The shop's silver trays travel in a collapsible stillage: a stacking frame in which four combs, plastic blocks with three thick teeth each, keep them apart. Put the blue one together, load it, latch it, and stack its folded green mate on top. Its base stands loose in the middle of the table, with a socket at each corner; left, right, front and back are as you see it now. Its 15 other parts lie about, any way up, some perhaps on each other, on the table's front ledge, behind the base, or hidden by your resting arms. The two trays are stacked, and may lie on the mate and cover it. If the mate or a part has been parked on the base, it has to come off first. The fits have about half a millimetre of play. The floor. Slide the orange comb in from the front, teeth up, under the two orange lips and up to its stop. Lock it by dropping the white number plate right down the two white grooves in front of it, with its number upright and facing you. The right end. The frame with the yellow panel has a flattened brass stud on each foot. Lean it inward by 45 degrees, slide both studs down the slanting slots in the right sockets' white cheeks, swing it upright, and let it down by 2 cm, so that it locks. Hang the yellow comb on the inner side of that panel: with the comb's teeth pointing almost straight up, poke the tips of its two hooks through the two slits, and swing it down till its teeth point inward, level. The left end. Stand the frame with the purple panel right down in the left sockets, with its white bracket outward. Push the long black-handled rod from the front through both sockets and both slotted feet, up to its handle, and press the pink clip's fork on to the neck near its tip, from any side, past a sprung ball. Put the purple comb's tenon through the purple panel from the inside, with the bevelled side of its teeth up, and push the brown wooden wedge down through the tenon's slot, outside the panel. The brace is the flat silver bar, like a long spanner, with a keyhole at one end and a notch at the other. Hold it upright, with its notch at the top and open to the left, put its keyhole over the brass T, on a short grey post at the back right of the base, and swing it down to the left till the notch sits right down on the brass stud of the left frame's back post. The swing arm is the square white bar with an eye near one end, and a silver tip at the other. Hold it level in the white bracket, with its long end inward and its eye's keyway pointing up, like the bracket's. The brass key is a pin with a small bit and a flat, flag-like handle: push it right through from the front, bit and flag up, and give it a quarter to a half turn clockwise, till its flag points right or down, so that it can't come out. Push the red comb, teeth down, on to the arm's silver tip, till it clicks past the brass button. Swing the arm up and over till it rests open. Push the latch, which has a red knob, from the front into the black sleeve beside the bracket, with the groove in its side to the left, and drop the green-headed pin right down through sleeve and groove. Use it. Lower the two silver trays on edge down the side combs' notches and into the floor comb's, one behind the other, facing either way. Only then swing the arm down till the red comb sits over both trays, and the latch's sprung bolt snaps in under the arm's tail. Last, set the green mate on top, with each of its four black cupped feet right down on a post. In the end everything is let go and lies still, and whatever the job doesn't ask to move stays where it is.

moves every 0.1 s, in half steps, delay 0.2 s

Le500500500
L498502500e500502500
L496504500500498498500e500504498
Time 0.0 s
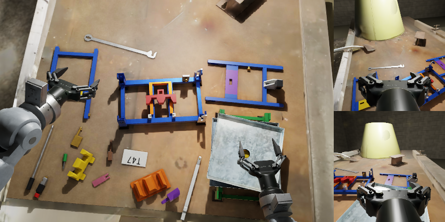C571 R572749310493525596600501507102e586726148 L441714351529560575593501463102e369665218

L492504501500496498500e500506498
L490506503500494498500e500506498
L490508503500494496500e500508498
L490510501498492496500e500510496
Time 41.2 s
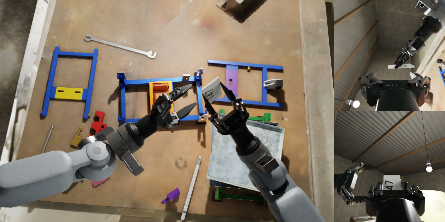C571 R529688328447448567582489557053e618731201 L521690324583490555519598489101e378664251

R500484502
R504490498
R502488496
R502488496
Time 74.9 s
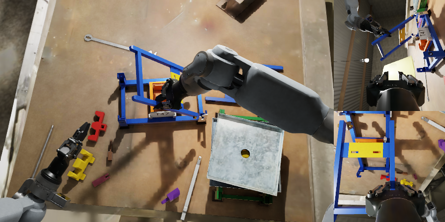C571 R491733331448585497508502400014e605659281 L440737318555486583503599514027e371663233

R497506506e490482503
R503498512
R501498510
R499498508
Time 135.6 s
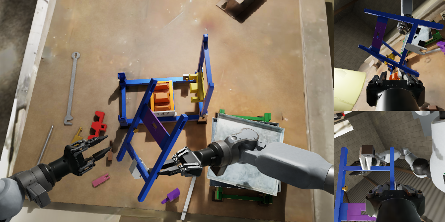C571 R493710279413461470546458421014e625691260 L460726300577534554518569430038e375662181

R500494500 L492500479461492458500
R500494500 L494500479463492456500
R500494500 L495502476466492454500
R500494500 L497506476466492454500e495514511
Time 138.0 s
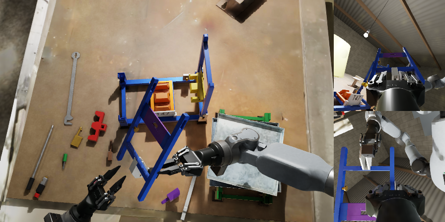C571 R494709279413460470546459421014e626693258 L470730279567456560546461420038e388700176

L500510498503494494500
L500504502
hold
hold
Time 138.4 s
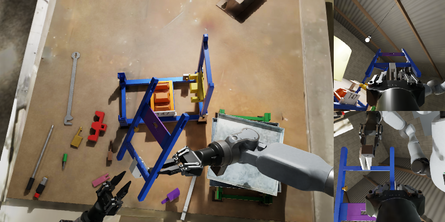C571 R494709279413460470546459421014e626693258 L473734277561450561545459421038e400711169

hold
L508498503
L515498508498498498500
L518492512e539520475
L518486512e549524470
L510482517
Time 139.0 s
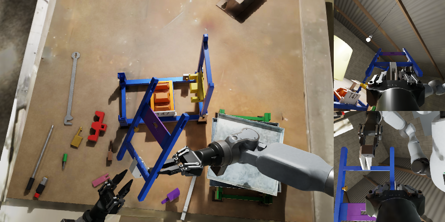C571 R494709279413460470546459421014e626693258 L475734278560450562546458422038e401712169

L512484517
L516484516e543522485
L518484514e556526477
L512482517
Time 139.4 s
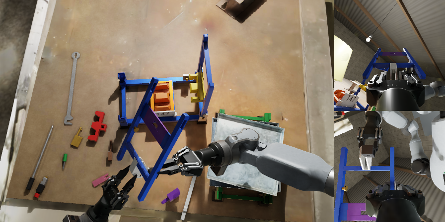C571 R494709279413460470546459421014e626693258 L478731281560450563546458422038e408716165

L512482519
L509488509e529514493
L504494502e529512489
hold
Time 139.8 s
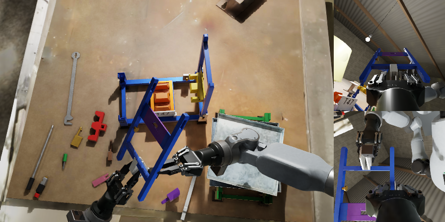C571 R494709279413460470546459421014e626693258 L481729285560450563546458422038e414719163

hold
hold
L502500498502500500461
L502500500502500500461
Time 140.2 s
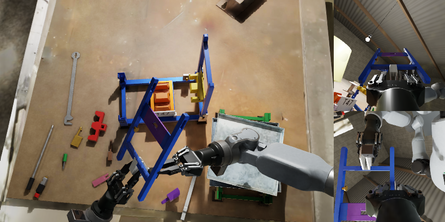C571 R494709279413460470546459421014e626693258 L481728285560450563546458422038e417720162

L500502500500500500473
L500500500500500500478
L500500500500500500478
L500500500500500500478
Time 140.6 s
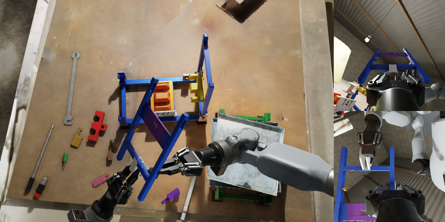C571 R494709279413460470546459421014e626693258 L481728285560449562546458422023e418721162

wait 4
R500500500500500500514
R500500500500500500514
R500500500500500500512
hold
hold
hold
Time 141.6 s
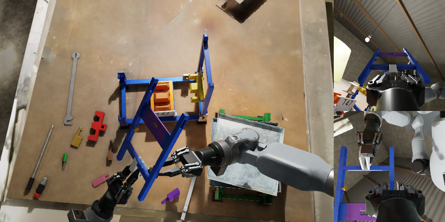C571 R494709279413460470546459421026e626693258 L481728285560449562546458422023e418721162

hold
R515508506
R530516513
R549528521
R561532523
R549528523
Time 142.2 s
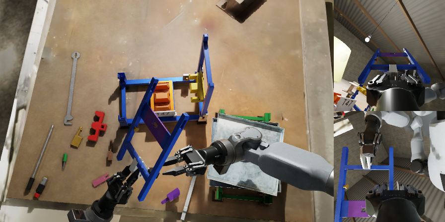C571 R498710280414460469547459421027e627693257 L481728285560449562546458422023e418721162

R532522516e506514483
R515510506e503514488
R507504505
hold
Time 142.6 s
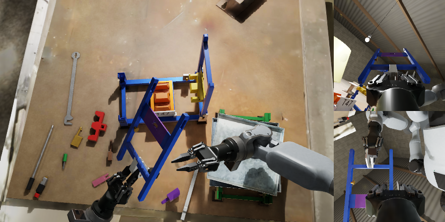C571 R506714283413460470546459421027e629694254 L481728285560449562546458422023e417721162

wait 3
R521498504498504498500 L499498506499502508490
R541494505494508497500 L496494515496504515490
R578486511487516493500 L489484529493508527490
R602480514485522490500 L490478537492512535490e438464519
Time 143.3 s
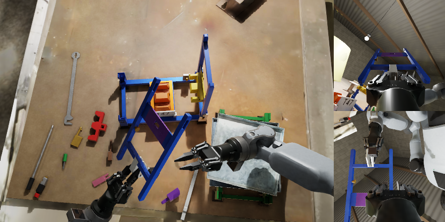C571 R509714284412460472544458421027e631693251 L481728286562452562547459422023e415719163

R621478518482526488500e575450387 L487470544494514539490e429460530
R623474516481528490500e565450380 L489470546495514541490
R625480516483528490500 L487470548495516543490
R625486516483528490500 L487472548493516541490
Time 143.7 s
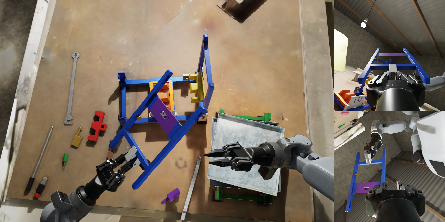C571 R528711287407464488531447421027e643686236 L479726293575471559549465420023e404713166

R627494518482528488500 L484474550495514543490
R627504516481526488500 L482474550495514543490
R625516518481526490500 L482472554495516541490
R625528520482528488500 L480472557495516541490
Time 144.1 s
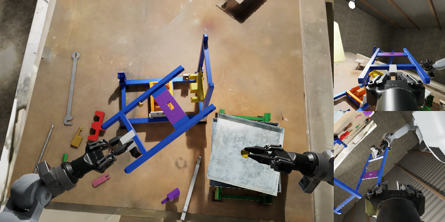C571 R557709291405473515508433426027e652673212 L475721304587504549549477416023e385700182

R625536518481528488500 L475474559495514541490e446416607
R627540518481528488500 L473474562495514541490e455402612
R617540517483524490500 L475478559494514539490
R607536516485522490500 L474480555496512535490
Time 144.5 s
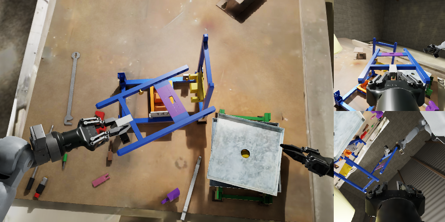C571 R583714295408483536489424436027e653666200 L472716314587533537543486411023e374685202

R586530512487518491500 L477482549497508530490
R572526510489516493500 L479484545497506527490
R539516506494510497500 L481484542497508525490
R512508501 L479482545497508527490
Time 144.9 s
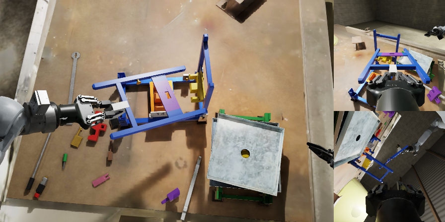C571 R603721298413493550476419446027e653663195 L469713323579555527536493407023e370665222

L474478557496512537490
L472474568495514547490
L469468576496514555490
L468470574496514557490
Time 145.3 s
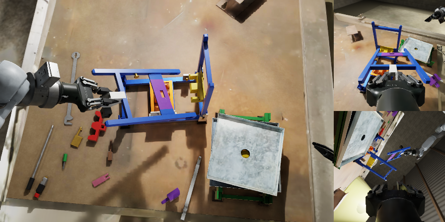C571 R606722298415495552473418449027e653663194 L466710331566573516528497404023e376645239

L474468571496514557490
L476470569494512555490
L477474561494510553490e649402571
L478476555496508551490e654416557
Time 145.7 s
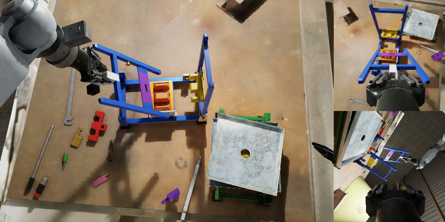C571 R606722298415495552473418449027e653663194 L461706341536593507516501401023e393621258

L484478540498504549490
L493482529499502544490
L498494516498502536490
L498498516499500530490e609478516
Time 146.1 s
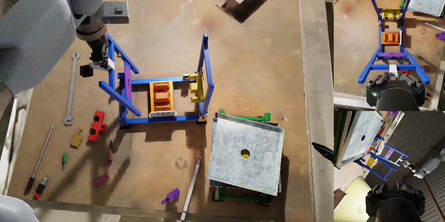C571 R606722298415495552473418449027e653663194 L459701350496600500507500400023e426604271

L495500513499498522490e591482508
L492494515502500518490
L491494513503498508490
L497496508
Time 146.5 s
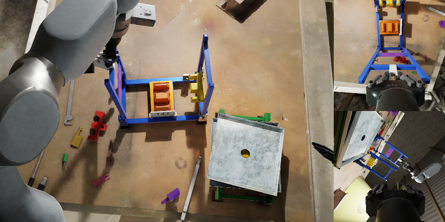C571 R606722298415495552473418449027e653663194 L460702351477597497505499400023e444601275

L497496508
L497496506
L497496506
L498496504
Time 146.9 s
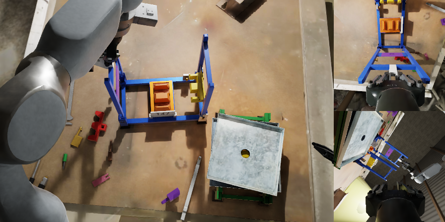C571 R606722298415495552473418449027e653663194 L459701352474597498506499400023e447601276

L498496504
L499496506
L499496506
L498498504
L498498504
L498498504
L498498504
L498498504
L498498504
L496504504
L496510502
L496512498
L498512498
L498514498e516498500
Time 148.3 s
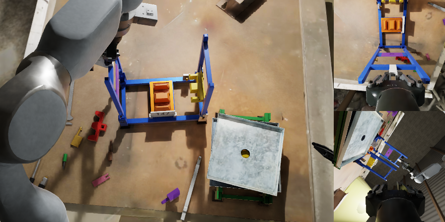C571 R606722298415495552473418449027e653663194 L459702353474597499506500400023e447601276

L498514498e518496500
L496504498
hold
hold
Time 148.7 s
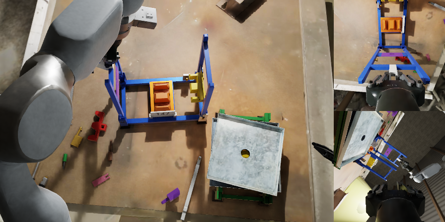C571 R606722298415495552473418449027e653663194 L458705352474597498507500400023e449601276

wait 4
L500500500498500500490
L500508500
L500516502
L498520500
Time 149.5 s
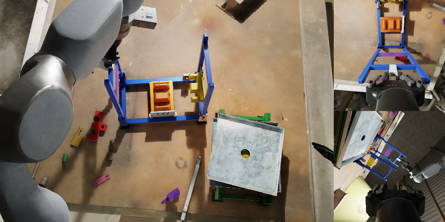C571 R606722298415495552473418449027e653663194 L458705352474596498506499400023e449601276

L498520498
L500526498e507506505
L500532500e509506507
L496532500
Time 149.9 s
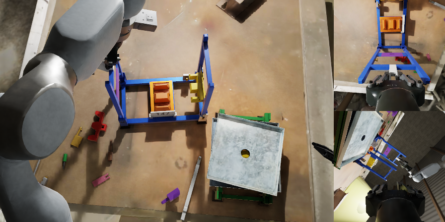C571 R606722298415495552473418449027e653663194 L458708352474597498506499400023e449602277

L498532498
L498520498
L498518498
L500520500
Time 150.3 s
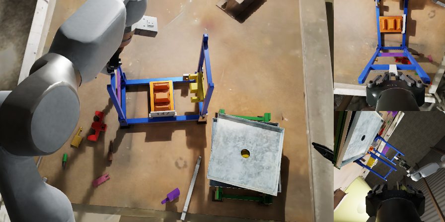C571 R606722298415495552473418449027e653663194 L458714352474596498506499400023e450604279

L500522500
L500512500
L500512498
L500514498
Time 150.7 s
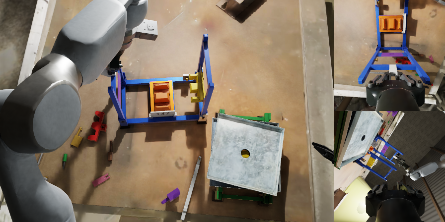C571 R606722298415495552473418449027e653663194 L458717353474596498506499400023e450605280

L498518500
L500518500
L500512498
L500506498
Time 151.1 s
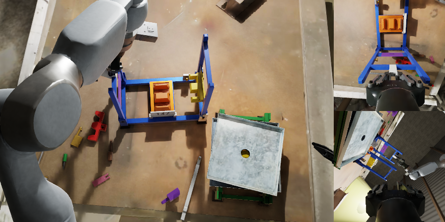C571 R606722298415495552473418449027e653663194 L458720353474596498506499400023e450606280

hold
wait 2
L498502500500498500520
L500502500500500500520
L500500500500500500517
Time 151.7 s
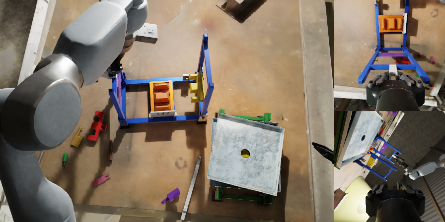C571 R606722298415495552473418449027e653663194 L458721352474596498506499400023e450606281

L500500500500500500506
hold
hold
hold
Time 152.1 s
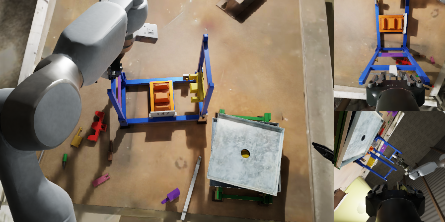C571 R606722298415495552473418449027e653663194 L458721352474596498506499400041e450606281

L504486500
L508472499
L512452503
L517444504
L513454507
L509470505
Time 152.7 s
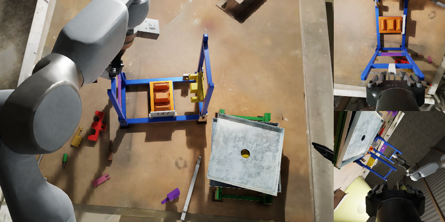C571 R606722298415495552473418449027e653663194 L459716352474596497507499400042e450604279

L504486502
L502494502
hold
hold
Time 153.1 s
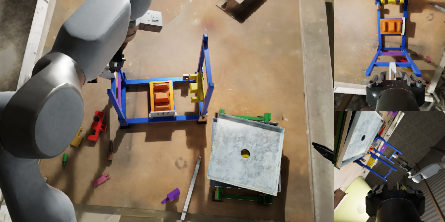C571 R606722298415495552473418449027e653663194 L461709353474596498507500400042e452602277

L500496498501506494483
L498494498501510490483
L493490495503518477488
L493488493506528469500
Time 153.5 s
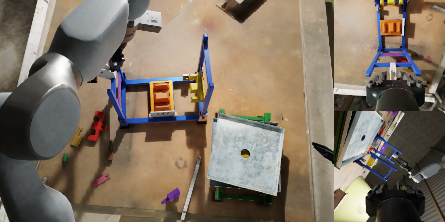C571 R606722298415495552473418449027e653663194 L461708353476597499504500400033e449601276

L488488487510528461500
L498494482511528452500
L495500476512522446500
L497502474512516444500
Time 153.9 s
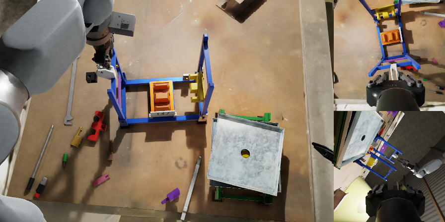C571 R606722298415495552473418449027e653663194 L460705353502600508485508401026e429600268

L495502470509508443500
L491500471507502441500
L482498470503494441500
L476496469499486442500
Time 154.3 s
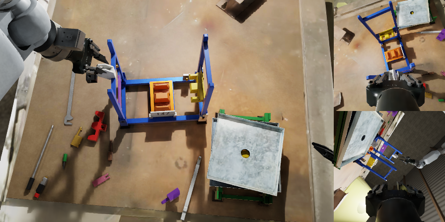C571 R606722298415495552473418449027e653663194 L458705348543589514482524405026e400610255

L464500470496476444500
L454506469490470449500
L448514470487468457500
L446520472486468465500e445672406
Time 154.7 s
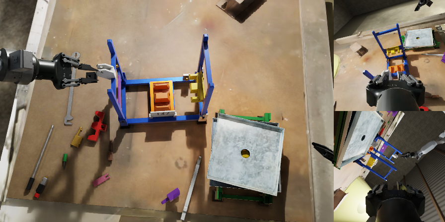C571 R606722298415495552473418449027e653663194 L452704342573565522506526404026e380633240

L444532468485468476500e472780401
L446538466484468480500
L437538461484464484500
L428560448481466496500
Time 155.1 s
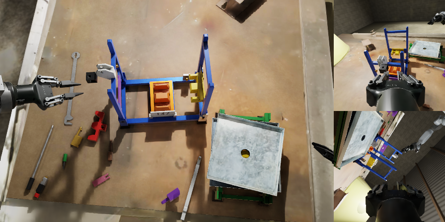C571 R606722298415495552473418449027e653663194 L439712335578553534533511406026e371671221

L428576438480470502500e517538407
L430578434481472506500e514510408
L429582430479470510500
L433580429479470512500
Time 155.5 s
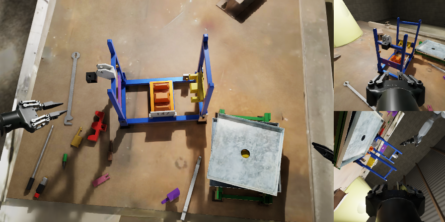C571 R606722298415495552473418449027e653663194 L424725325570556545555498417026e376693203

L437576427483470514500e522490409
L437576425486470516500e523478407
L438578415484470518500
L440576416486470520500
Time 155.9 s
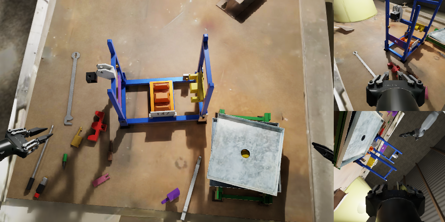C571 R606722298415495552473418449027e653663194 L410740313555567550571494430026e380694187

L444574416488470519500e538472413
L448572413488470519500e537458417
L447574407488470519500
L451576409488470519500
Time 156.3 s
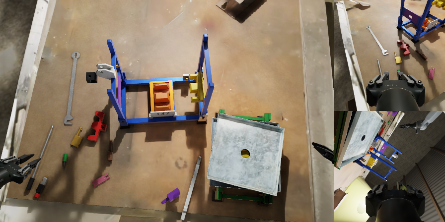C571 R606722298415495552473418449027e653663194 L394759294529580553588500452026e389690166

L463568422490472517500e534472450
L471556437491478513500e520462463
L480540452493486509500
L488528467497490506500
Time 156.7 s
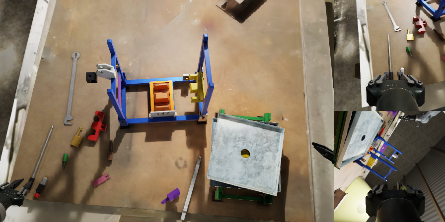C571 R606722298415495552473418449027e653663194 L383773277506586551595511471026e397686154

L496514484e499482494
L503506494e490480501
hold
hold
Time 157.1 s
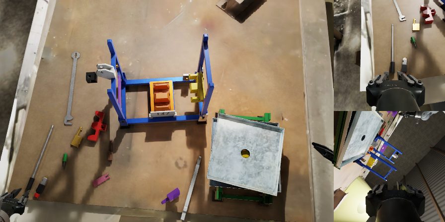C571 R606722298415495552473418449027e653663194 L381778272499587549596514477026e399683151

hold
hold
hold
hold
hold
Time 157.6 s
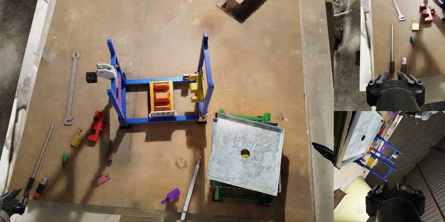C571 R606722298415495552473418449027e653663194 L381778272499587549596514477026e398682152

L497514508
L496526517
L492528517e469488528
L493516507e470472522
L494516499
L496518502
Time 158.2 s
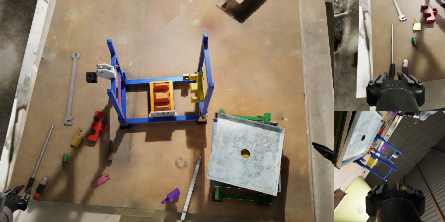C571 R606722298415495552473418449027e653663194 L381782275500587550596514477026e395682155

L497516508e478486521
L497508506e476474519
L496510500
L496512502
